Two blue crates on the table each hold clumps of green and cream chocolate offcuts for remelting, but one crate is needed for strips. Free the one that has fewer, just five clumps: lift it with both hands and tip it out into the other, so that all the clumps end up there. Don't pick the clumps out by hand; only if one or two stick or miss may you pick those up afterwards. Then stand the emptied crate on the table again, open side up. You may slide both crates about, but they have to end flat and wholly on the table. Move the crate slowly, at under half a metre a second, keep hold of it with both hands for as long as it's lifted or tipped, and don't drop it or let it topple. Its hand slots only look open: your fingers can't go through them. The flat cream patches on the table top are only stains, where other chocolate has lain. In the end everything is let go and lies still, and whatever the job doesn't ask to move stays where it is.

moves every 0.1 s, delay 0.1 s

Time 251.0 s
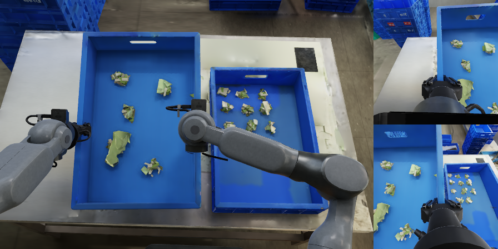C564 R511752374499589547600500501016e592686304 L415750373501582558600498501017e398641259

R499497502 L498496503
R499498501 L499497502
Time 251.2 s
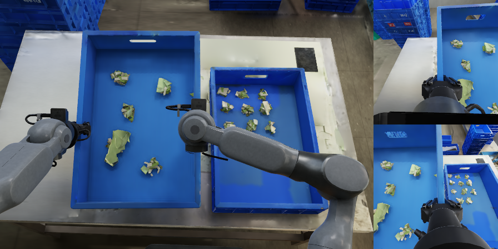C564 R511752375499588547600500501016e592686304 L415750373501581558600498501017e398641259

L499498501
hold
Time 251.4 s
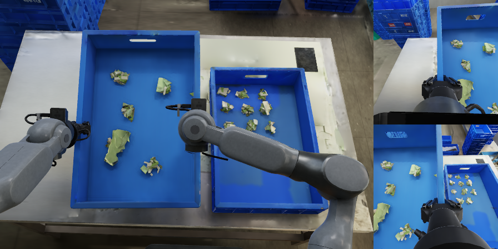C564 R511752375499588547600501501016e592686304 L415749373501581558600498501017e398641259

hold
hold
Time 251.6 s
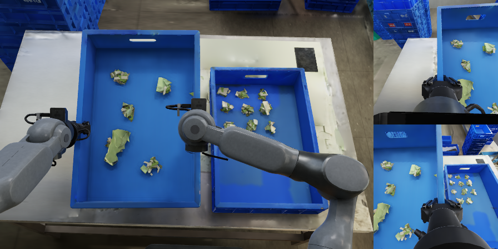C564 R511751375499588547600501501016e593686304 L415749373501581558600498501017e398641259

hold
R505490500503500500490 L504489501503500500490
R509479499506500500490 L508479501506500500490
R518471498509501499490 L517471502509501499490
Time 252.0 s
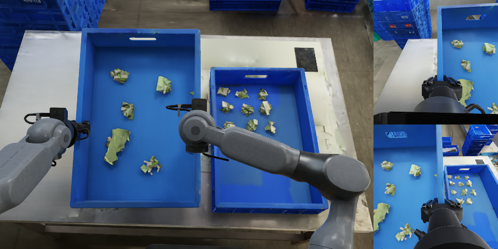C564 R512749375499587550600501501016e594685303 L415746374501580560600499501017e398641257

R524469497509501499490e525477487 L523471501510502499490
R528474496509501499490e528476484 L528475500510502499490
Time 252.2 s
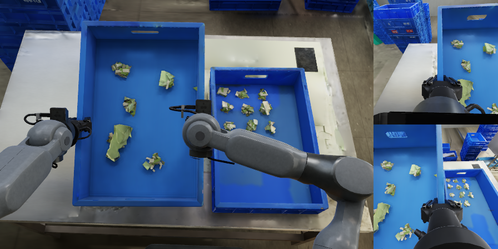C564 R515743375499583555600501500015e598682302 L418740374501576565600498500017e397639254

R531477496509501499490 L531478500509502500490e493502489
R533482495509501499490 L532481500509502500490e493504493
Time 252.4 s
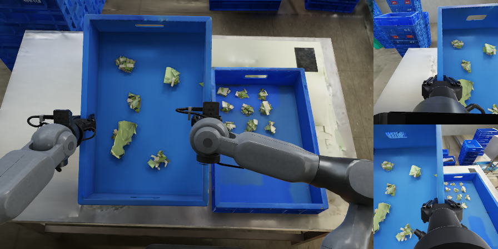C564 R521736374500579562600501500015e604677298 L425734375502570572600498499017e396639251

R533483495509502499490 L533482500509503499490
R533483495509502499490e528483478 L533483500509503499490
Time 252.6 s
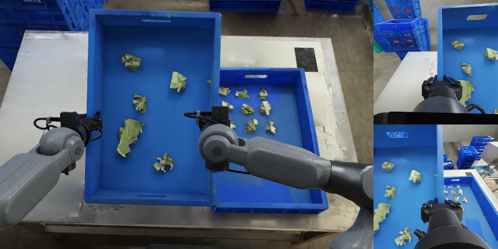C564 R526733374500575566600501499014e608676296 L429731375502566575600498498018e396640250

R534483496509502499490e527480476 L533483500509503499490
R536482497509502498490 L535482500509503499490
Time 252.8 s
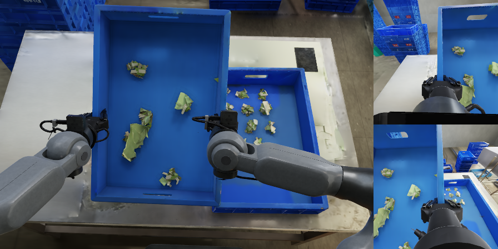C564 R531730373501571570600501498014e614674292 L435728376504561579600498497017e396639250

R535483496509502499490 L535483500509502499490
R535486495509503499490 L535485499509502499490e499504506
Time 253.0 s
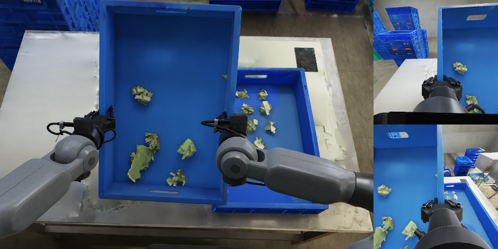C564 R537725373502566575600500497014e619671288 L441724376505555583600498496018e396639250

R536487495509503499490e525492474 L535486499509503499490e499506508
R535487495509502498490e524491473 L535487499509503499490
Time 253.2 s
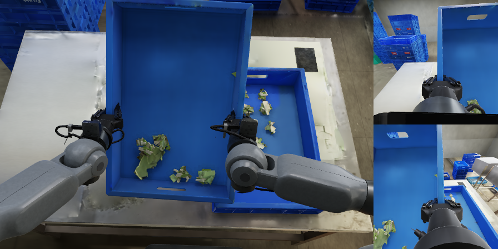C564 R543722372503560580600501496014e624671283 L447720377505549587600498495018e396639252

R537486496509502498490 L536487499509503499490
R537487495509503499490 L536487499509503499490
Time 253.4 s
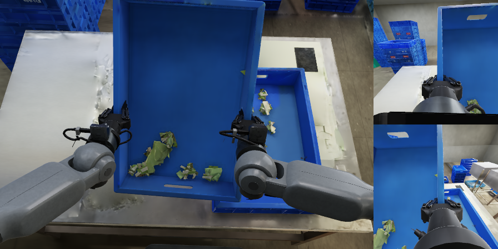C564 R551718371505553585600500495014e629670277 L455716377507541591600498493018e398639254

R536489495509503499490 L536489498509503499490
R536490495509503499490 L536490499509503498490e507505519
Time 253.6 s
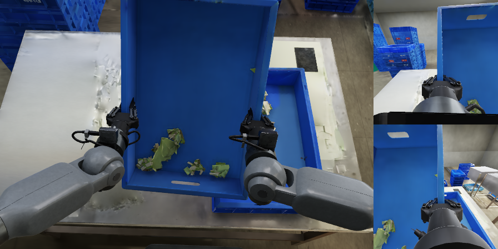C564 R557715371506547588600499493014e634671272 L461713378509535593600499491018e400639258

R537491495509503499490 L536491499508503498490e508506521
R537491495509503499490 L537492498508503498490
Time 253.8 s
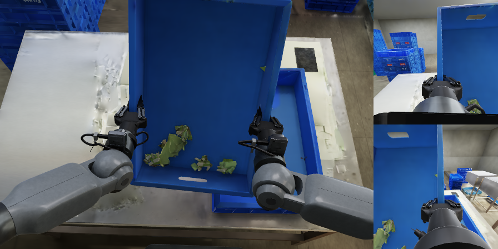C564 R562713370507542590600499493014e637673268 L466711378510530595600499490018e401639261

R538491495509503499490 L537492498509502498490
R538493495509503499490 L537494498509503498490
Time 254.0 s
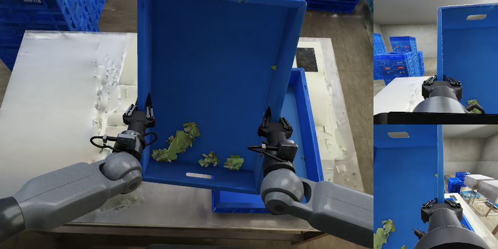C564 R568710370509535593600499491014e641675262 L472709379511523597599499489018e405639265

R537494494509503499490 L537495499509503498490e514511528
R537496494509503499490 L537496499509503498490e512516529
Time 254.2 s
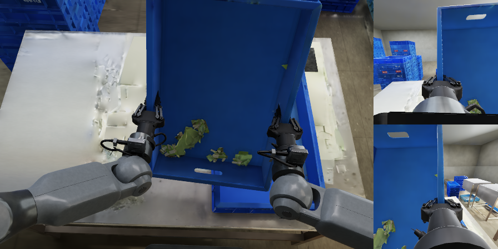C564 R575707369510528595599498490014e645678256 L479707379512515598599499488018e409639271

R537496495509503499490 L537496499508503497490
R538497495509503500490 L537496500508503498490
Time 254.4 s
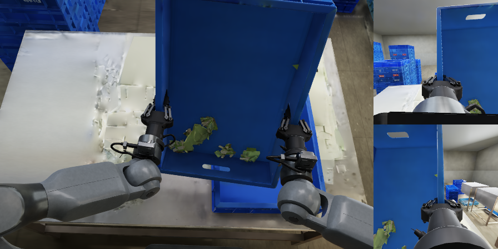C564 R583705368512520597599498488014e649683248 L487705380514506599599499486018e413642278

R538498495509503500490 L538497500509503498490e516523531
R538499494509503499490 L538499500509503498490e511533532
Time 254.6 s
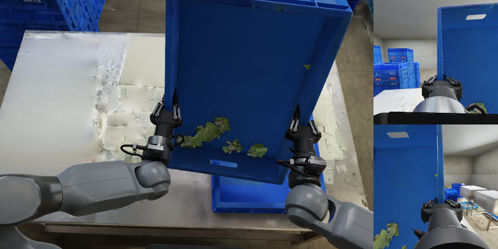C564 R590703368513512598599499487014e651686242 L494703380516498599599500484018e417645284

R537501494509503499490 L537501499508503497490
R538501495509503499490 L537500500509503497490
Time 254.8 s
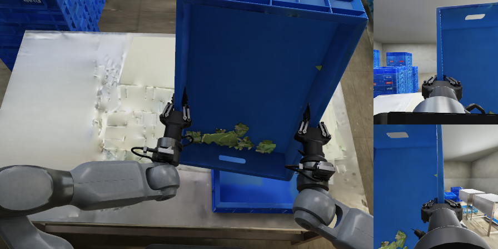C564 R597703367515505599599498485014e653689235 L501703380517491598599499483018e422650290

R538501495509503499490 L537500501509503497490e519533528
R538503495509503499490 L537501501509503498490e512543527
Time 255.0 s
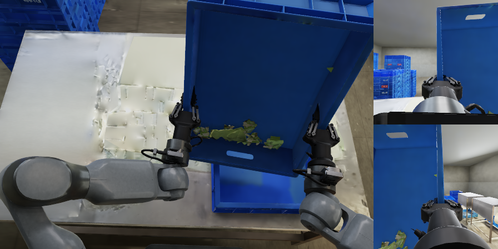C564 R602702366516499599599498484014e653691231 L506702381518485597598499482017e426653294

R537503495509502498490 L537501500508502497490
R537503496510502498490 L536501500509502497490
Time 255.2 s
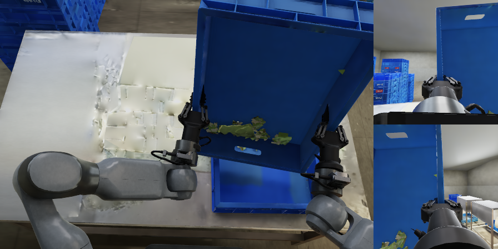C564 R608701365517492598599498483014e654693226 L513702381519478596598499480017e429660299

R533502496509503499490 L532500501509502497490e514541518
R524503497506502499490 L523502501506502498490e498545512
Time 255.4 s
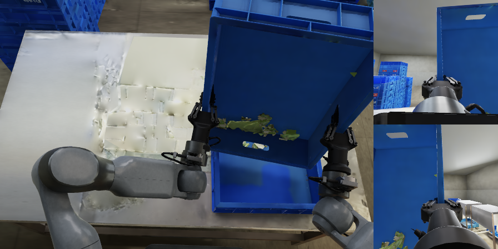C564 R615701364518484597598498481014e654694222 L520701382520471594598499479017e434666303

R518504498507501498490 L517503501506502497490
R517501499509501498490 L516499500508501497490
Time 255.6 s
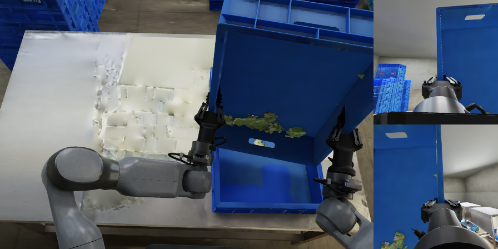C564 R619701364519479596598498480015e654695221 L524702382520466592598499478017e435674306

R516502500508501498490 L514500501508501498490e505537507
R512504500506501499490 L511503501506501499490e496542504
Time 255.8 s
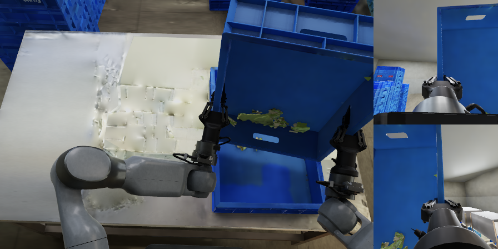C564 R622700363519472594598498480015e654695221 L528701382521459589597499477016e437679307

R507503501510501498490 L506502502510500497490
R504501502516501497490 L503499502515500495490
